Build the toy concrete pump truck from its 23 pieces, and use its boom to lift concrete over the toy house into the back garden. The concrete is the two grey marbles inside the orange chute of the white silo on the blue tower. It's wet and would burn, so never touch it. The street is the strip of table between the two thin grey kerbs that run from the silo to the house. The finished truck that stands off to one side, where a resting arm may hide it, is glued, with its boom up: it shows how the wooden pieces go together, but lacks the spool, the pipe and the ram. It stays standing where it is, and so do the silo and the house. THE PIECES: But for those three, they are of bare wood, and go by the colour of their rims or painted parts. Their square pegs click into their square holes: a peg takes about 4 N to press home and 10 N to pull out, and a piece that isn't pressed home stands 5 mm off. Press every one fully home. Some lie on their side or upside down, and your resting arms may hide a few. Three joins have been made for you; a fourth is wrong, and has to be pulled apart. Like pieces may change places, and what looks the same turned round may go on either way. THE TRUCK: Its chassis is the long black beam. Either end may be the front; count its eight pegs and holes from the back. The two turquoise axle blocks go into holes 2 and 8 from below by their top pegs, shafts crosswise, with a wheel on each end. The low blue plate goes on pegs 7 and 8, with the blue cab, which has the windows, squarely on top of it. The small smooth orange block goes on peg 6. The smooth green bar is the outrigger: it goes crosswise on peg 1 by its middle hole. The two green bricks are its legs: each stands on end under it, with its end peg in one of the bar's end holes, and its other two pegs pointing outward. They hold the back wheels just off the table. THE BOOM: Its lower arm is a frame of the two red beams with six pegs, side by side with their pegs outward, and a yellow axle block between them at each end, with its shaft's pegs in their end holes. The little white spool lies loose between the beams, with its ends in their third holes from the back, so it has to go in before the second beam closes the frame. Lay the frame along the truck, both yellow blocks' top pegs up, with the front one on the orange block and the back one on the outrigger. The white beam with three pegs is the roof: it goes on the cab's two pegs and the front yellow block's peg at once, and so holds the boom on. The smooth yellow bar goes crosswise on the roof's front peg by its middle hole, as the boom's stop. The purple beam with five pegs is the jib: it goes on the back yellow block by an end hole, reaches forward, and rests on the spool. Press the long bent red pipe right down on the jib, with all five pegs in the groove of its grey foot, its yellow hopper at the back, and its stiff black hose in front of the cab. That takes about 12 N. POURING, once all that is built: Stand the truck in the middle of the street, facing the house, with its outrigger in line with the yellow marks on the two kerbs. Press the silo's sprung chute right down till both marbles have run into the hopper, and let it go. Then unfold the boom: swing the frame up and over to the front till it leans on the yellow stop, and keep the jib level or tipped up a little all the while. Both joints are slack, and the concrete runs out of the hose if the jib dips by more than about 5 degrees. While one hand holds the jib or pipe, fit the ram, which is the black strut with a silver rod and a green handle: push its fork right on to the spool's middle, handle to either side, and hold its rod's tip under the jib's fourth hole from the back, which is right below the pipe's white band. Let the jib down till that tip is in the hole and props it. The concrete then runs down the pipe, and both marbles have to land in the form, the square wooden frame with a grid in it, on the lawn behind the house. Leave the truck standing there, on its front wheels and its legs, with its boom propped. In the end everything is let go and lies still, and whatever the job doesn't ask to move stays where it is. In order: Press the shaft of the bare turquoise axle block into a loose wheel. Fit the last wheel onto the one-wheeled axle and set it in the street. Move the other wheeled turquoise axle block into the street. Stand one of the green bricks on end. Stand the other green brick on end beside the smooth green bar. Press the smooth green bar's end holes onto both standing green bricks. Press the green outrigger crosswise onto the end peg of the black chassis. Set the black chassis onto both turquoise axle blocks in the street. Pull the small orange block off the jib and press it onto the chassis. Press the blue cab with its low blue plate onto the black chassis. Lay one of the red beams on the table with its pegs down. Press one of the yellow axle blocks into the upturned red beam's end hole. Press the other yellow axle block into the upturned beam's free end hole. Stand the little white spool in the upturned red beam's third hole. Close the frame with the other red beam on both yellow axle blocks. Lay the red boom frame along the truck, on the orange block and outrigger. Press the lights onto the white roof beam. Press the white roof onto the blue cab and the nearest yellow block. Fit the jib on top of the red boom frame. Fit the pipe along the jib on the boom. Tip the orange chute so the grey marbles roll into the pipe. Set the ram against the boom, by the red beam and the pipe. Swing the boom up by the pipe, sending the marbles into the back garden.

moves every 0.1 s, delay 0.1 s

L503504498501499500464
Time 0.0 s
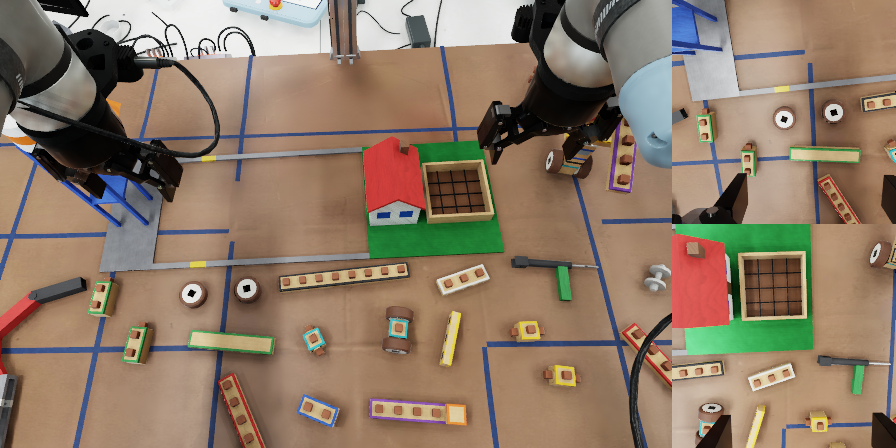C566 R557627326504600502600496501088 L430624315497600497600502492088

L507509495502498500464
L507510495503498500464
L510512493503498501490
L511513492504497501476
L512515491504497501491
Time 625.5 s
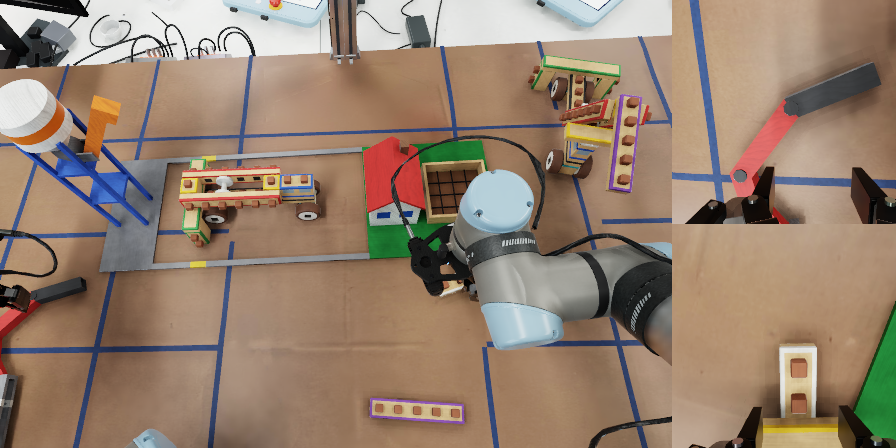C566 R547694307508600503468500595051 L347682295486599499599514495054

L483507489495493498500
L482508488495492498500
L481508488494491498500
L480509488494491498500
L481508488494491498500
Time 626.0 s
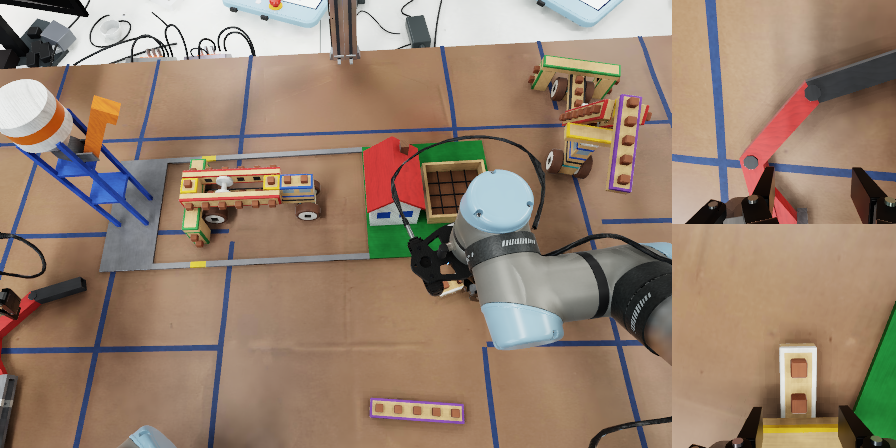C566 R547694307508600503468500595051 L342684292488599493599512502054

L483507489495493498500
L484507490495493499500
L485506490496494499500
L486506491496494499500
L487506491496494499500
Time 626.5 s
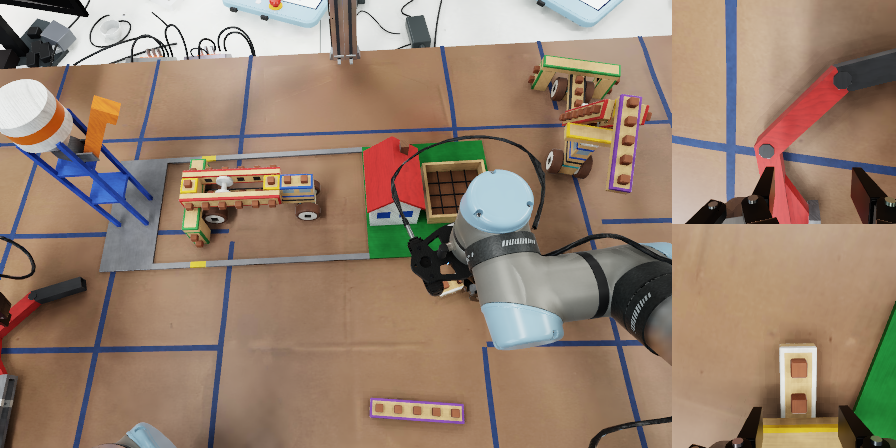C566 R547694307508600503468500595051 L337686289491599487599511509054

L488505492496495499500
L489505493497495499500
L490504494497496499500
L491504494497496499500
L492503495498496499500
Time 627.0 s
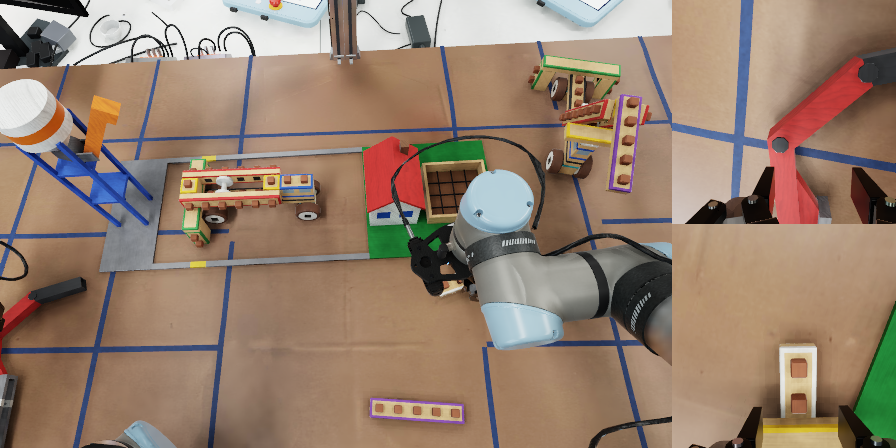C566 R547694307508600503468500595051 L333688287492598483599510514054

L492503495498497499500
L493503495498497499500
L493503496498497499500
L494502496498497499500
L495502497
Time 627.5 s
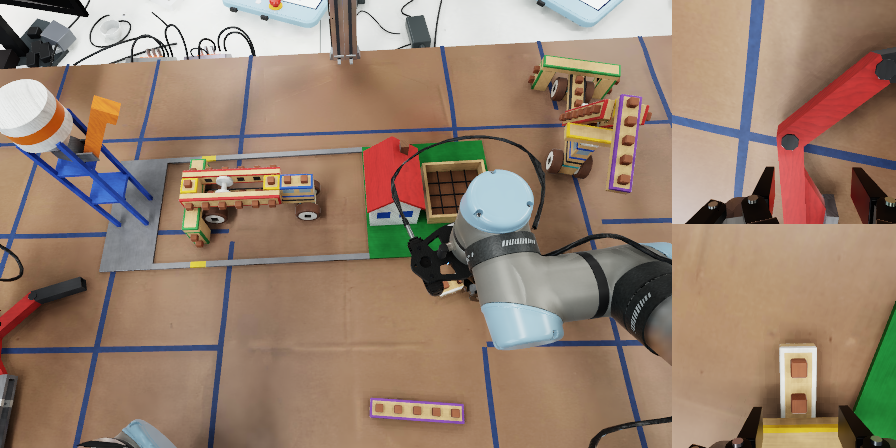C566 R547694307508600503468500595051 L331689285494598481598509517054

L496501497
L496501498
L496501498
L496502498499499500500
L496502497
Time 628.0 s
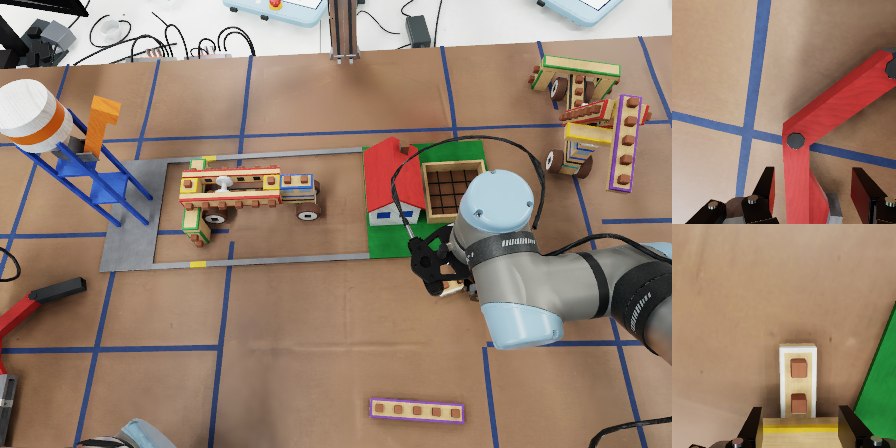C566 R547694307508600503468500595051 L330689285495598480598509518054

L496502497499498500500
L496501497
L496501497499498499500
L496501498
L496501498498498499500
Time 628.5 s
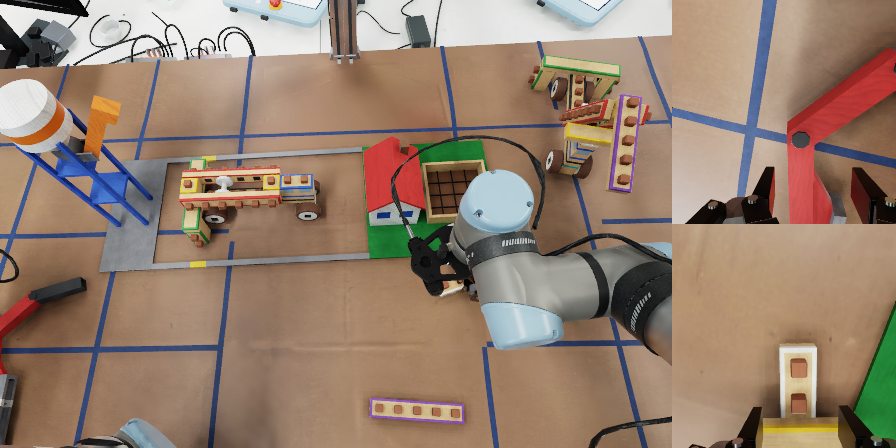C566 R547694307508600503468500595051 L329690284495598479598509519054

L496502498
L496501498
L497501498
L498500499
hold
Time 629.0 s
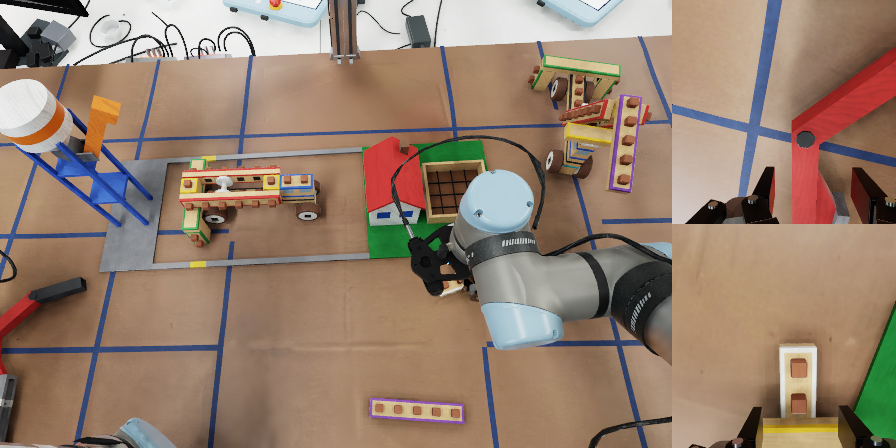C566 R547694307508600503468500595051 L328690283496597477597509521054

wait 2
R500503501
R501506501
R501510501
R501513501
R502515500
R502515500
R502515500
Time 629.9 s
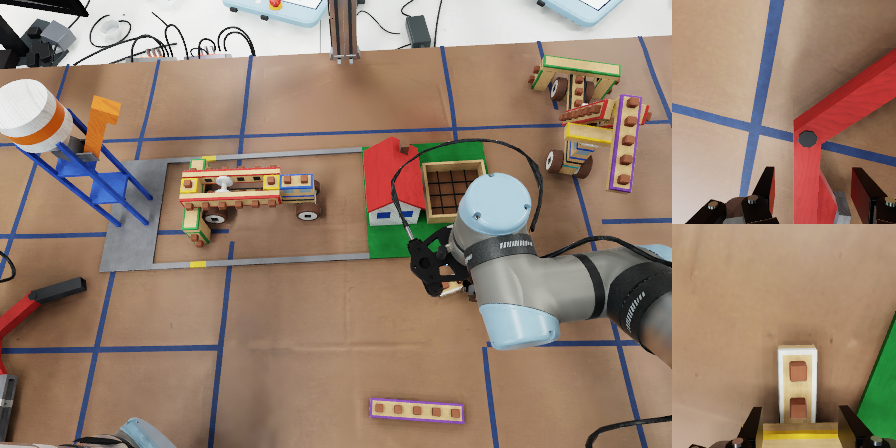C566 R547696308508600503468500595051 L328690283496597477597509521054

R502514500
R501513500
R501511500
R501510500
R501509500
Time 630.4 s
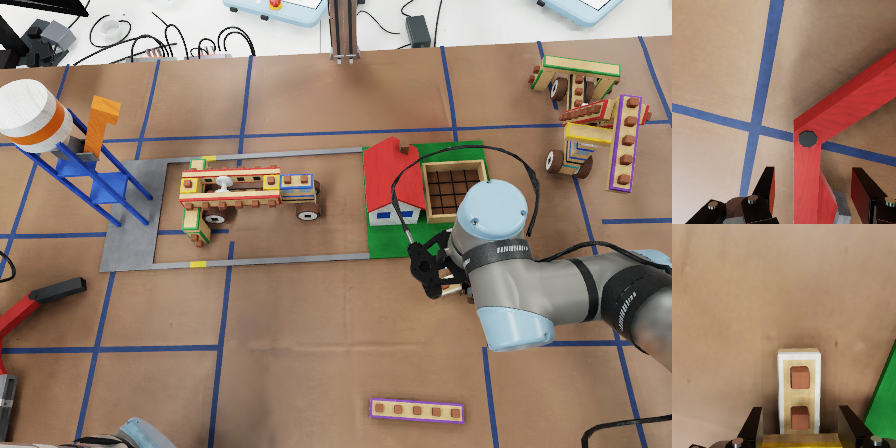C566 R547700308508600503468500595051 L328690283496597477597509521054

R501508500
R501507500
R501507500
R501507500
R501506500
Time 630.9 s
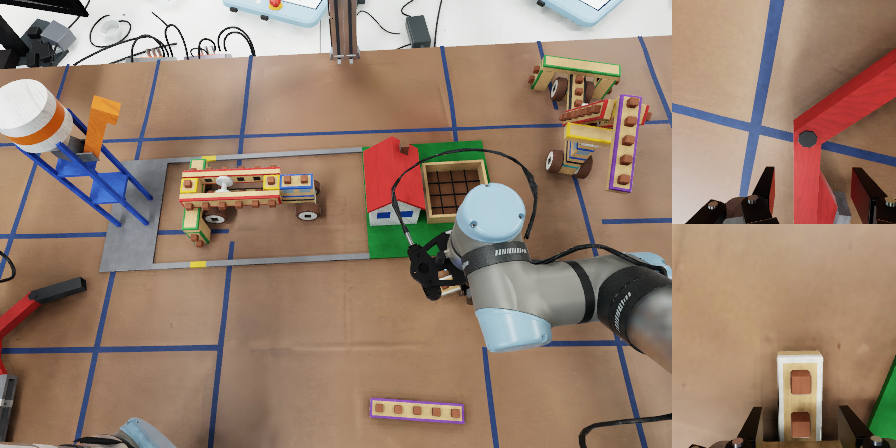C566 R547702308508600503468500595051 L328690283496597477597509521054

R501506500
R501505500
R501505500
R501505500
R501505500
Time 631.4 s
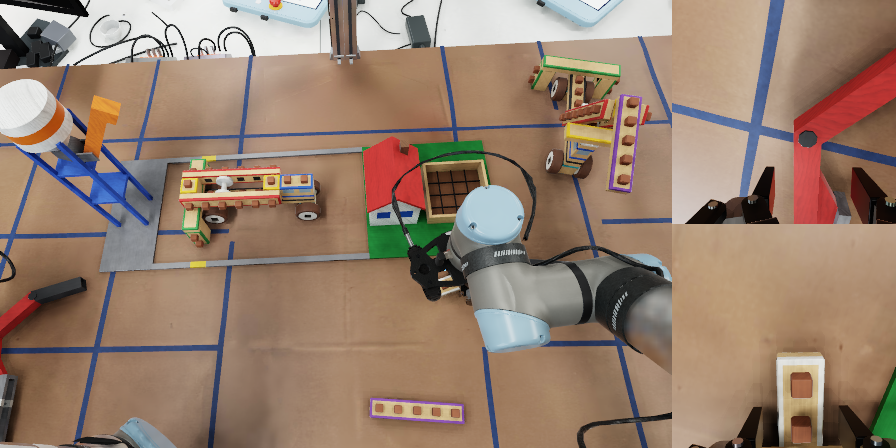C566 R548704308508600503468500595051 L328690283496597477597509521054

R501505500
R500505500
R500505499
R500505499
R501504499
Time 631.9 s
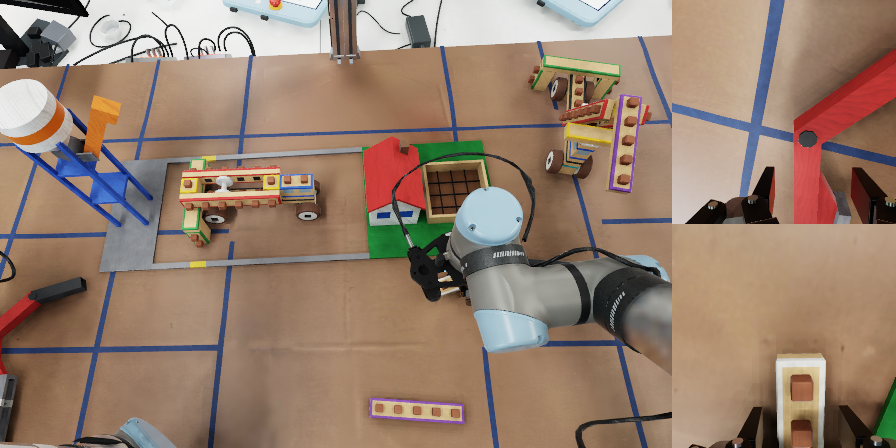C566 R548705308508600503468500595051 L328690283496597477597509521054

R501503500
R501502500
R500502500
hold
R500501500500500500460
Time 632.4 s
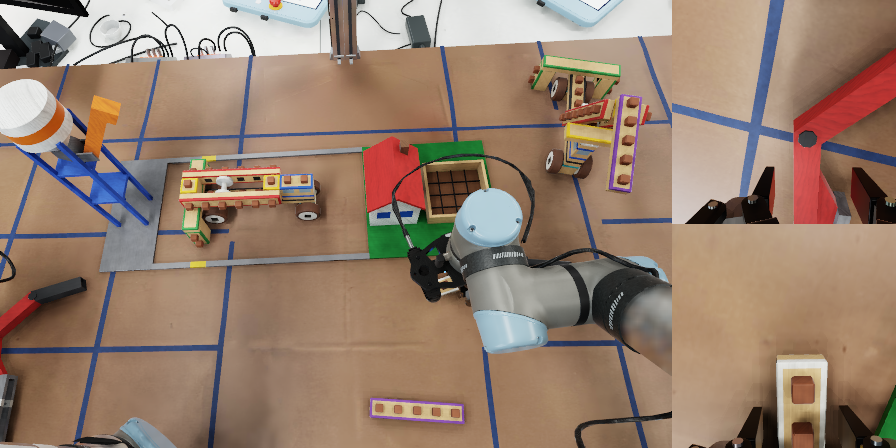C566 R548706308508600503468500595051 L328690283496597477597509521054

R500501500500500500460
R500500499500500500460
hold
R500500500500500500462
R500500500500500500469
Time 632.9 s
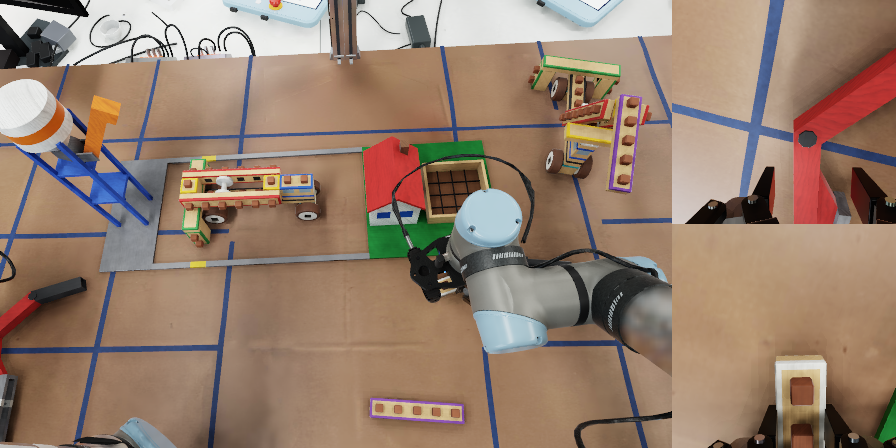C566 R548706308508600503468500595031 L328690283496597477597509521054

R500500500500500500469
R500500500500500500469
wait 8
R500495500
R500489500
R497475501
R493462505500501500490
R482447511500503500490
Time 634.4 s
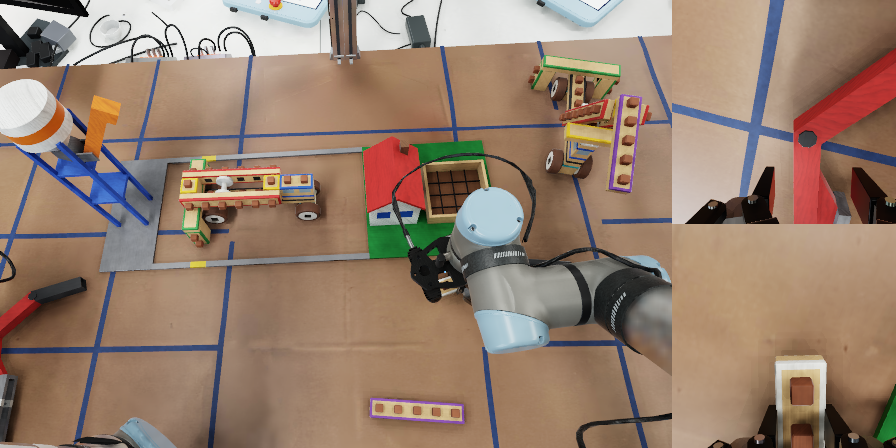C566 R548704308508600502468500595031 L328690283496597477597509521054

R472436515500504500490
R463428520500506500490
R457422522500506500490
R466439518500505500490
R463439519501505500490
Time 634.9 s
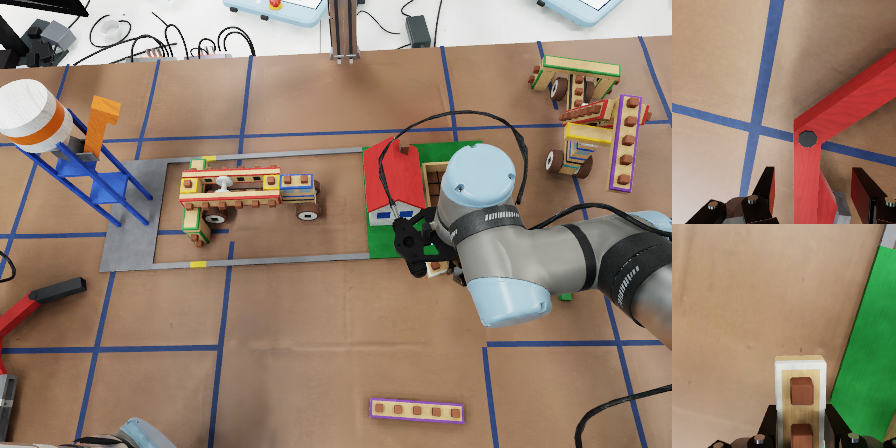C566 R540686312508600502473501596031 L328690283496597477597509521054

R460438520501506501490
R463450519501505501490
R466461518500504501490
R471474515500503501490
R474483513500503500490
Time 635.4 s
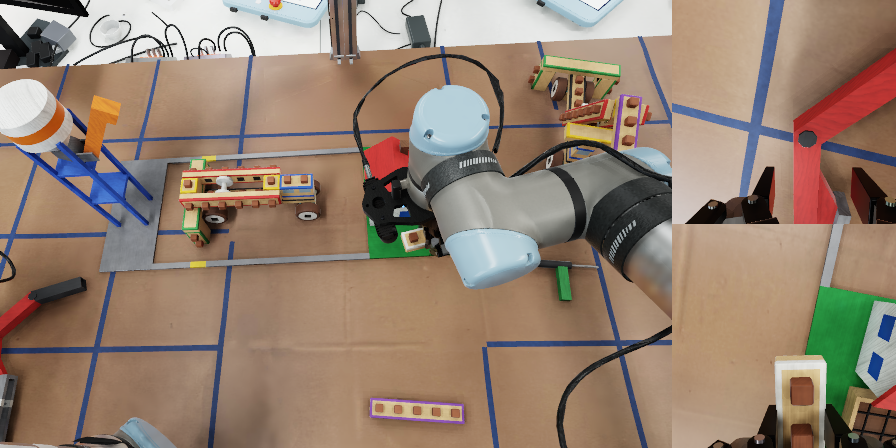C566 R529670318508600502478500598031 L328690283496597477597509521054

R476488512
R477490512
R478491512500502500490
R482493510
R482495510
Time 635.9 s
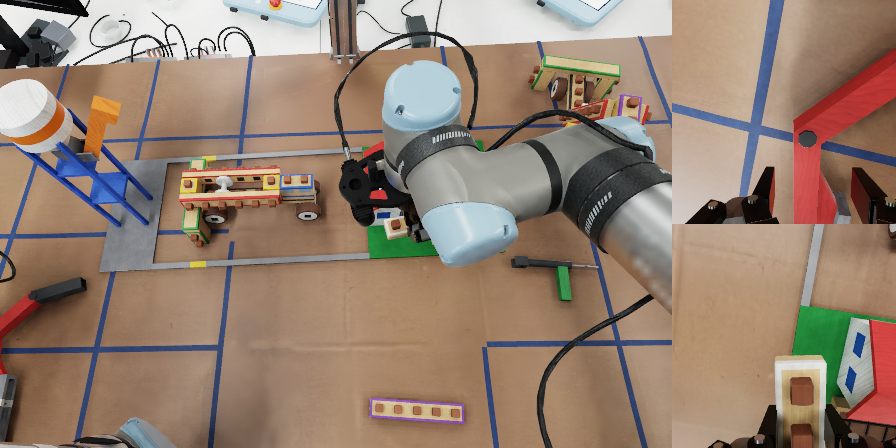C566 R522666322508600501480500598031 L328690283496597477597509521054

R481497510500502500490
R480498510
R478499511
R478499512500502501490
R477499512
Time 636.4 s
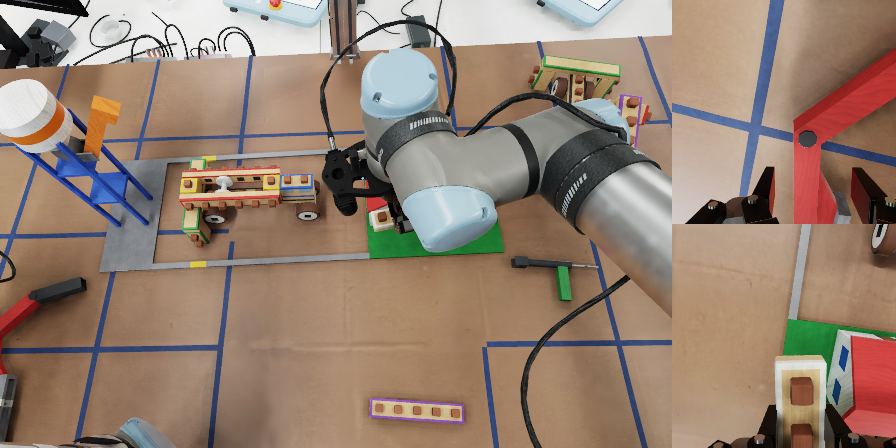C566 R517665325508600501482500598031 L328690283496597477597509521054

R477499512500502501490
R477499512
R482500509
R482500509500502500490
R481500509
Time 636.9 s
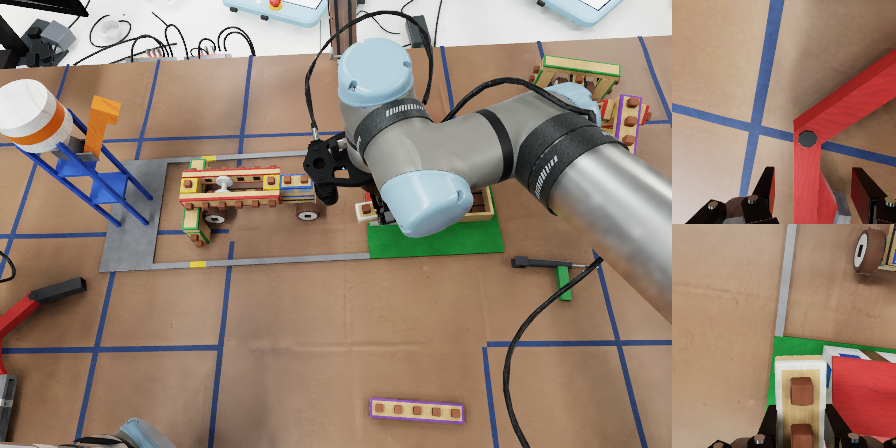C566 R510665329507600501484500599031 L328690283496597477597509521054

R480500510
R478499511500502500490
R478499512
R477499512501502500490
R477499512
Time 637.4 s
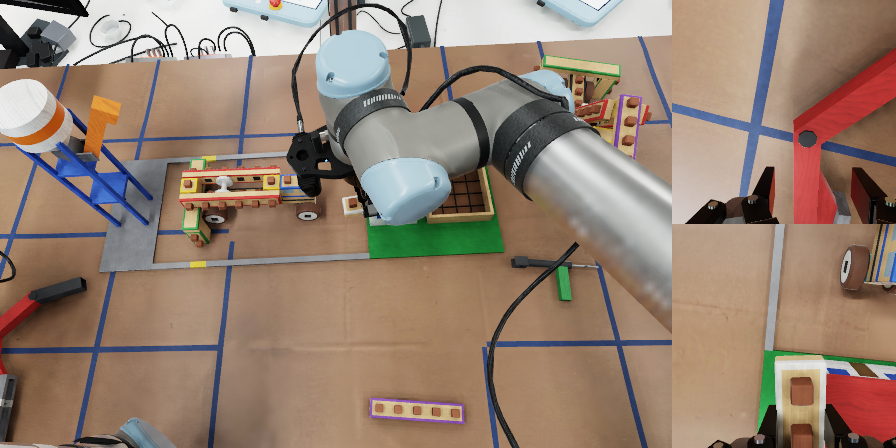C566 R505665332507600501486501599031 L328690283496597477597509521054

R477500512501502500490
R482500509
R482500510
R482500510500502500490
R480500511
